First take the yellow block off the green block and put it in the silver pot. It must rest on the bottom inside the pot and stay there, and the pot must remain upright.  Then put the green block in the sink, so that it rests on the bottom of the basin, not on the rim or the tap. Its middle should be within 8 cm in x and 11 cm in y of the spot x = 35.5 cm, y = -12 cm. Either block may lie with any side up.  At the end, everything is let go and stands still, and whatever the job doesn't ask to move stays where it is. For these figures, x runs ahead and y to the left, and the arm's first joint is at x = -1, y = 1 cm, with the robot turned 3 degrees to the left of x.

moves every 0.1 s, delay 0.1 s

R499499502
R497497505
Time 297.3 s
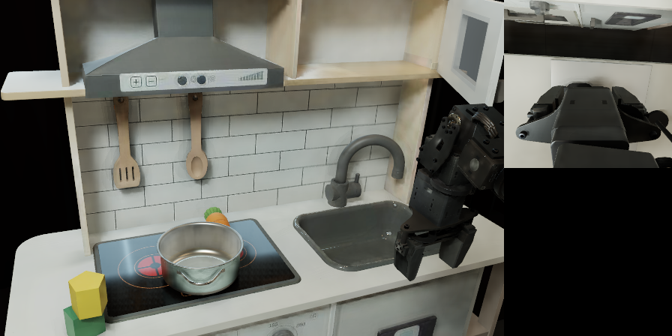C523 R549570356498600509409502458051

R491493512499500500500
R484489519499498500500
R477487525499497499500
R468486529499497499500
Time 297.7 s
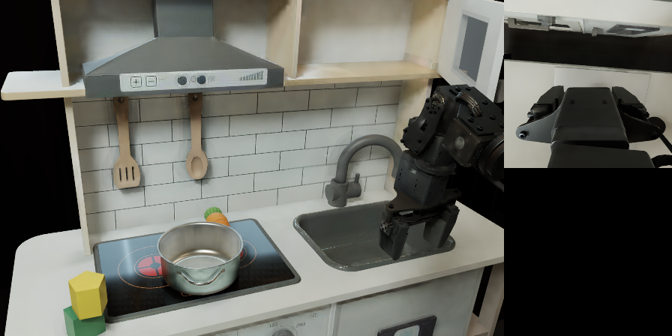C523 R544566361497599510410502456051

R459488531499497499500
R450492530498496499500
R441496527498495499500
R433501524498495499500
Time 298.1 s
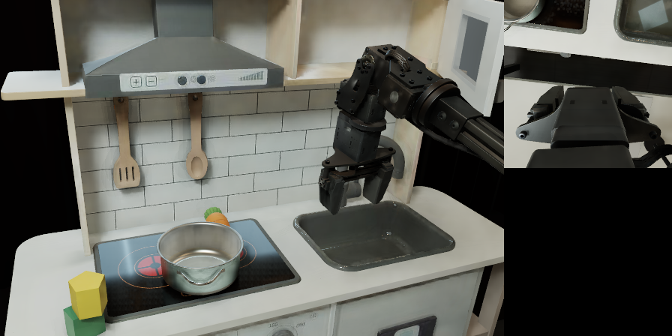C523 R527559373496599511412502452051

R426506516499494499500
R422513508499494499500
R420518499499494499500
R421523490499495499500
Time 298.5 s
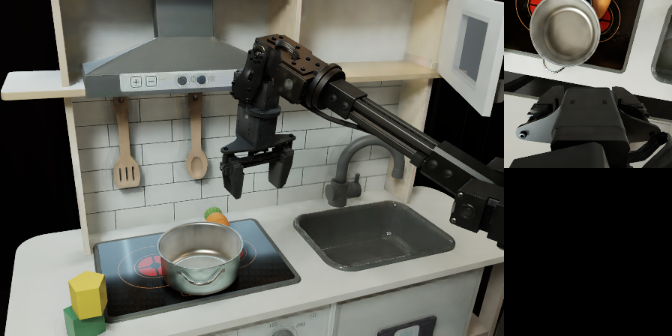C523 R498560378494599512416501446051

R425527482499495499500
R432530475499495499500
R441530472499496499500
R451528473500497499500
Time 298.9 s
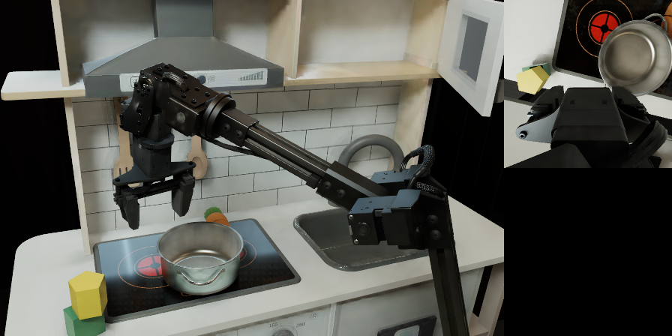C523 R470568371493599511420501441051

R462525475500497499500
R472520480
R484513490
R494507498
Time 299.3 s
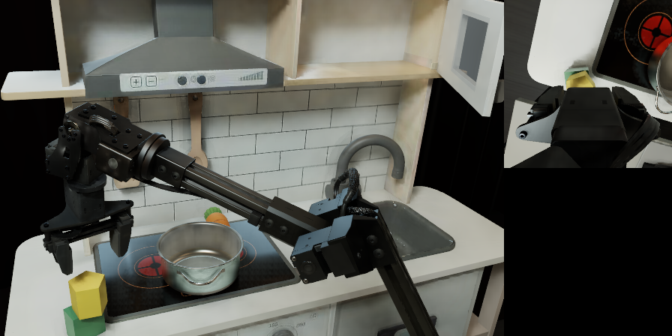C523 R455575361492599511423501437051

R500503502
R501501503
R501501503
R501501503
R501501504
R501501503
R502501503
R502501503
R501502503
R501501503
R501501504
R501502503
R502501503
R501502503
R501502504
R501502503
R501502503
R502502503
R501501503
R501501503
R501502503
R502501504
R502502503
R501501503
R501500504
R501505503
R501508503
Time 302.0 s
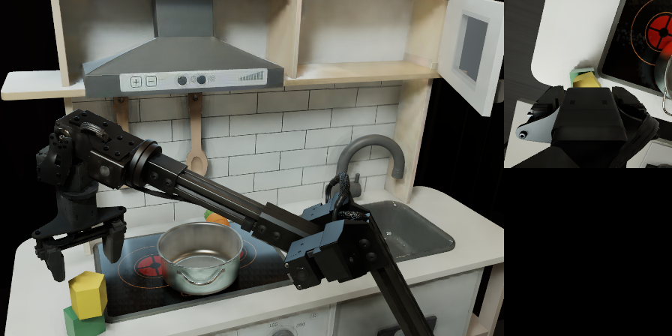C523 R454576360492599511423501437051

R501508503
R502506503
R502505504
R502506503
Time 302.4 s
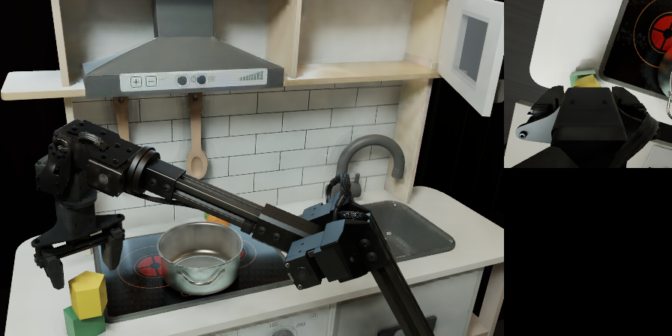C523 R453579360492599511423501437051

R502506503
R502506503
R502506503
R502506504
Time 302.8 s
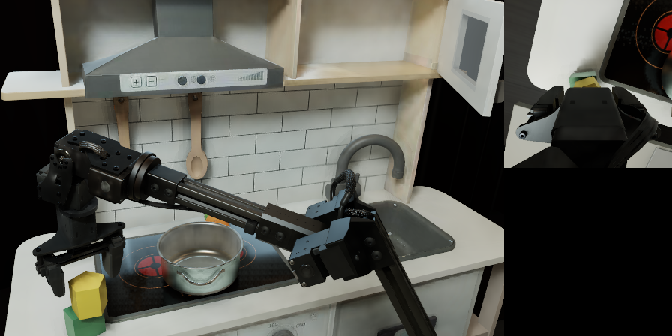C523 R453582360492599511423501437051

R503506503
R503506504
R503506504
R503507505
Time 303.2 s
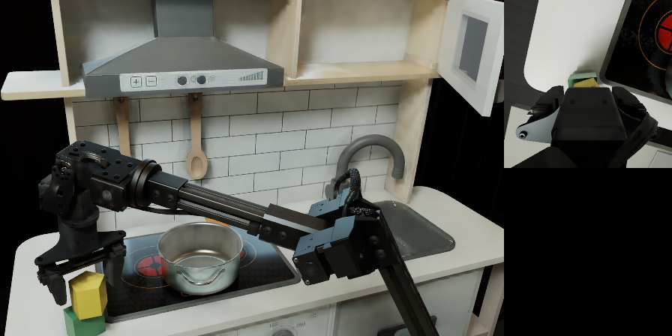C523 R453585361492599511423501436051

R503504505
R503501505
R502500504
R502500505
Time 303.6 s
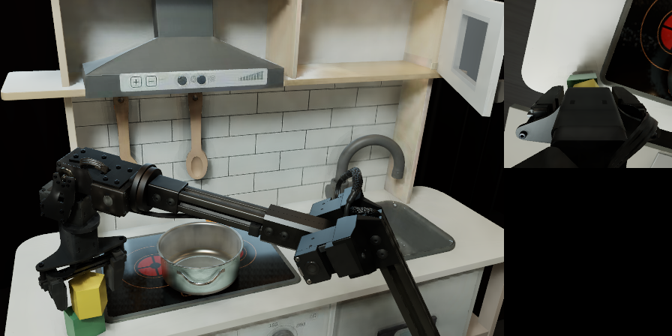C523 R453586360492599511423501436051

R502500505
R502500505
R502500504
R502499504
R502499503
R502500503
R501499503
R501500503
R502500503
R502500503
R501500503
R501500503
R502500503
R502500502
R501500503
R501499502
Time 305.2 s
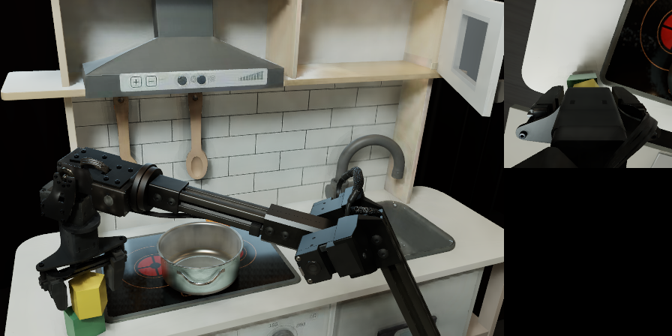C523 R454586360492599511423501436051

R501500502
R501500503
R501499503
R502500503
R502500503
R501499503
R501500502500501500460
R502500503500501501460
R502500503500501500462
R502499503500501500462
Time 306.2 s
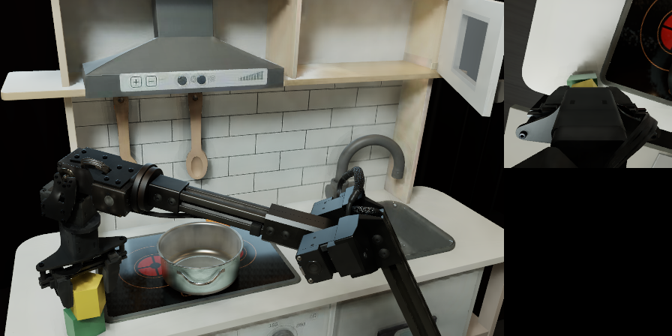C523 R454586361491599512423501436038

R501500502500501500462
R502487503
R503474504
R514471516
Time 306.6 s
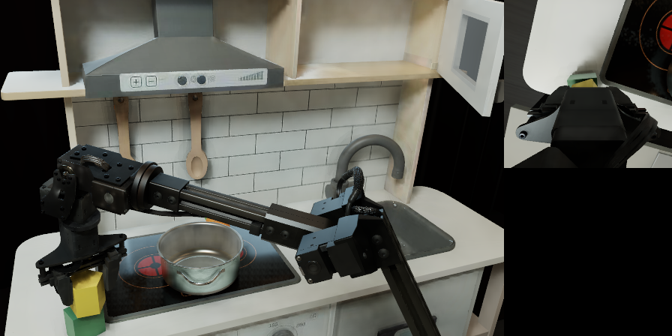C523 R454583360491599512423501437038

R525476527
R531487533499501499490
R533491535
R529496531500501500490
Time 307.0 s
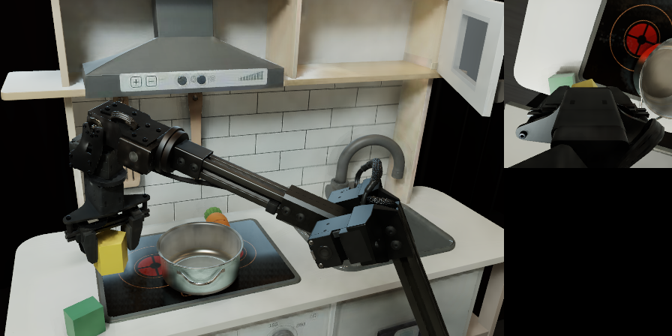C523 R461575369492599512423501436038

R527498529
R529497530500500501490
R526497527
R525498526
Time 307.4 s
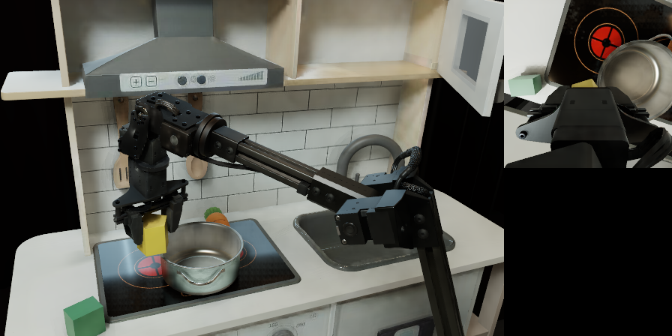C523 R471575379493599512424503435038

R523499523
R521499521499501501490
R517500518
R514503515500500501490
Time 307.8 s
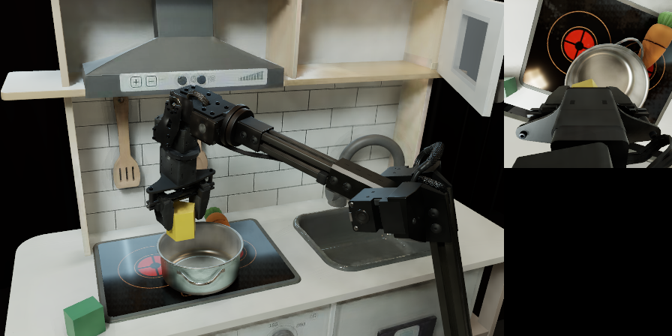C523 R478575387492599512425502434038

R512504512
R511502510
R508500508
R505503505
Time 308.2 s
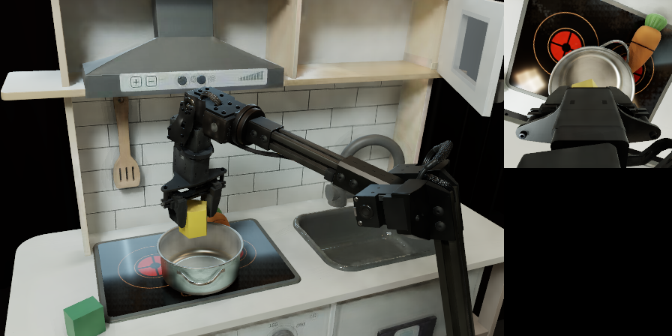C523 R482577390492599512425502434038

R503506502
R502507501
R502505501
R503502501
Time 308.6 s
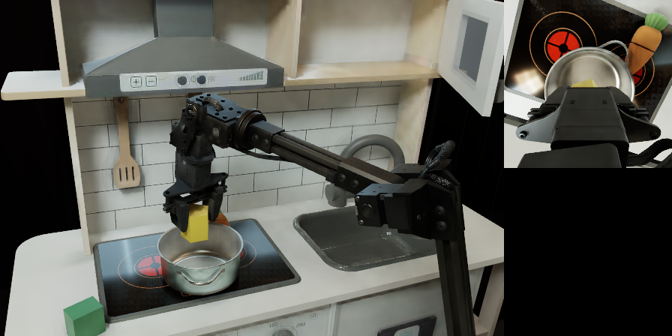C523 R482579391492599512425502434038

R503500501
R502500501
R502500501
R503499502
R502499501
R502499501
R502499502
R502499501
R502499501
R502499502
R502499502
R503499502
R502500501
R502499501
R502499501
R502499501
R502499502
R502499501
R502499501
R502500502
R502500502
R502500501
R502500502
R502500502
R504511505
R507521509
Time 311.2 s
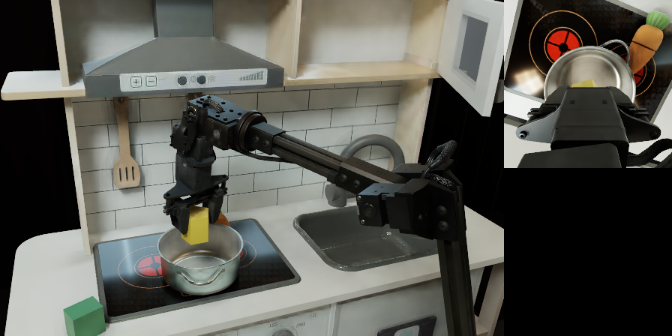C523 R482580391492599512425502434038

R508516508
R505513505
R503516503
R503516501
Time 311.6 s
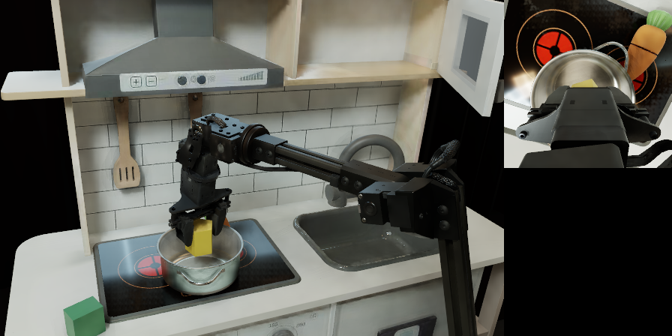C523 R483586393491599513425502434038

R502509501
R502508501
R502509501
R502510501
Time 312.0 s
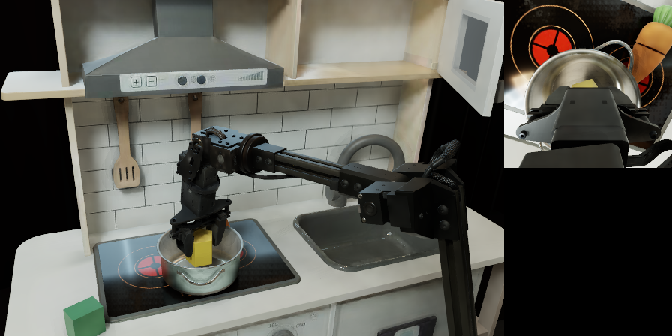C523 R483590393491599513425502434038

R501509501
R501509500
R501509500
R501508501
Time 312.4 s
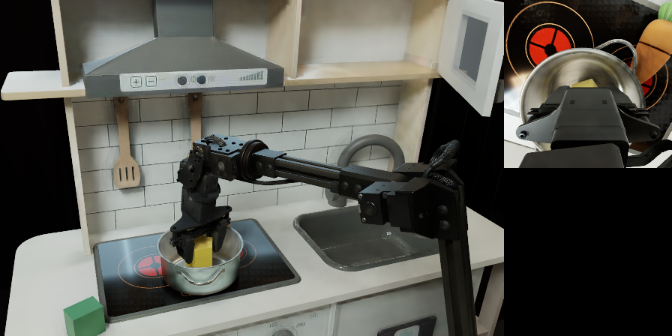C523 R483593393491599513425502434038

R501505501
R501504501
R502505500
R501504501
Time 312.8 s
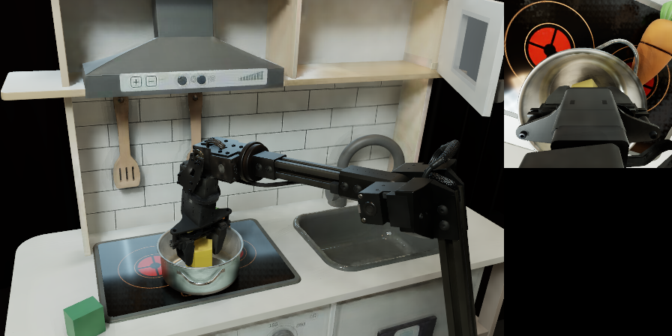C523 R483593393491599513425502433038

R501503501
R501502501
R501502501
R501503500
R501502501
R501503501
R501503501
R501502501
R501502501
R501502501
R501503500
R501503500
R501503501
R501503501
R501502501
R501503501
R501502501
R501503500
R501503501
R501502501
R501502501
R501502501499500500514
R501502501499500500514
R501503500499500500512
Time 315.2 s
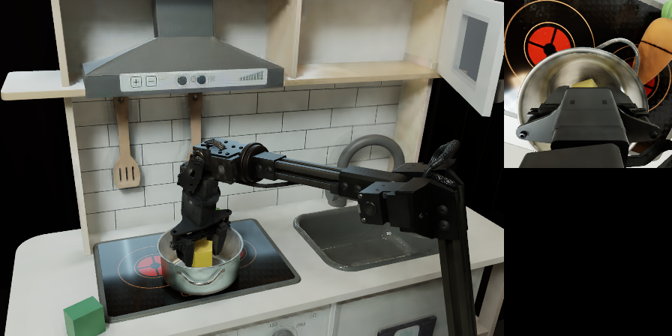C523 R483594393491599513425501433044

R501502501
R502503501
R502503501
R502502501
R501483501
R501464501
R494458494
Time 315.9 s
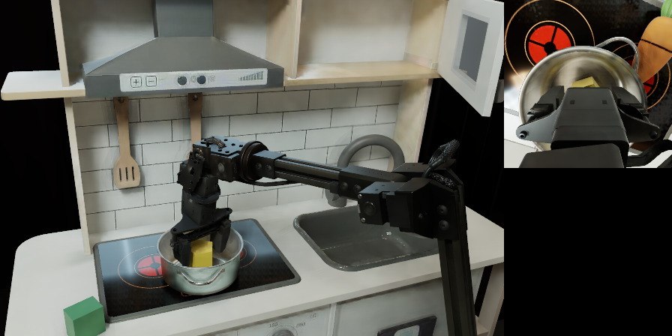C523 R483591392492599512425501434050

R488460488500500499500
R482477480499499498500
R474496473498498499500
R475506473497498497500
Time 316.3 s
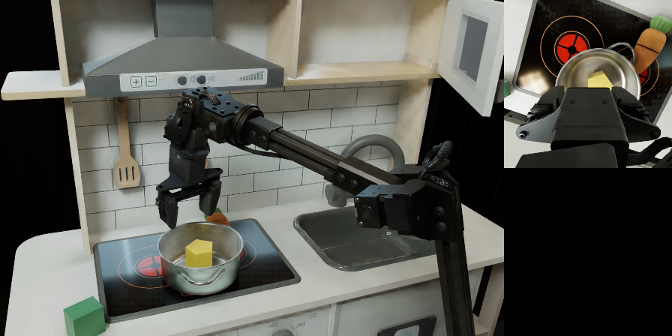C523 R478576388490599512425500434050

R476505474498498497500
R475504474498498497500
R476505475498498497500
R476505474498498497500
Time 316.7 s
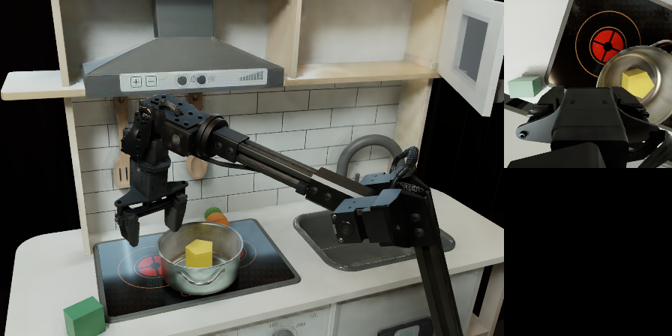C523 R468577378490599510427500432050

R476506473498498497500
R478506477499498497500
R480509478499499496500
R482509480498499497500
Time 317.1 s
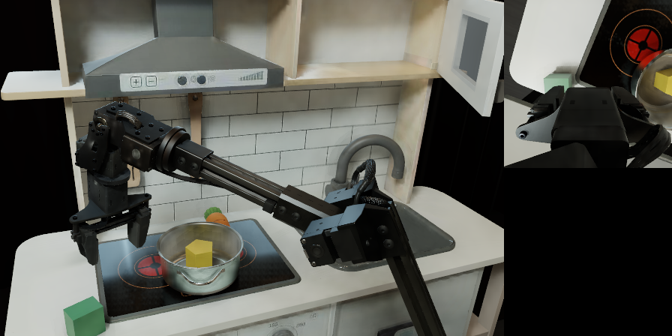C523 R459577369491599508428499430050

R484510482498498497500
R489513487499499497500
R493515491499500497500
R495513493499500497500
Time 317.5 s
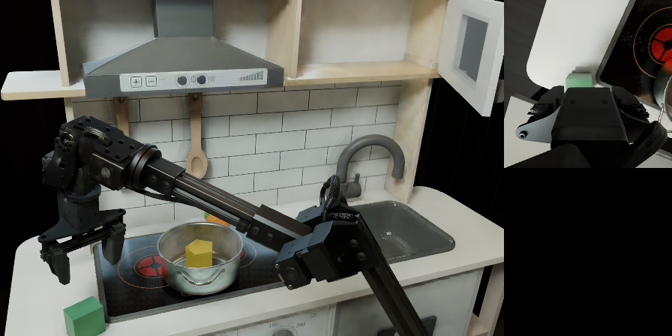C523 R453580363493599507429500429050

R496511495
R497510496
R499509498
R499510501
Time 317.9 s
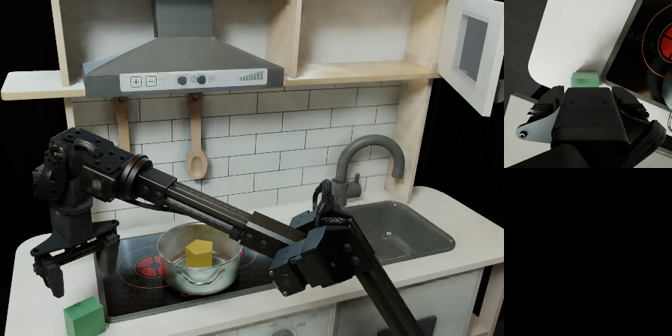C523 R452582361494600506429501429050

R501510502
R501508501
R501505501
R501500502
